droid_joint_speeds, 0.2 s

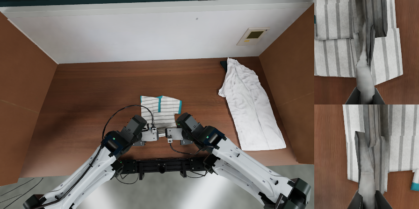R joints 41 61 40 -48 -4 -52, 165 -85 128, 23 30 -93, 97 3 25, 11. L joints -42 59 40 -47 2 49, 171 92 135, 28 -31 -91, -96 -5 -28, 12. Camera 62 26 804, 37 -1 -93, -4 -100 -1

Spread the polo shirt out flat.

[-0.03, 0.06, -0.12, 0.14, -0.05, 0.00, 1.00, 0.02, 0.05, -0.14, 0.15, 0.06, 0.00, 1.00]
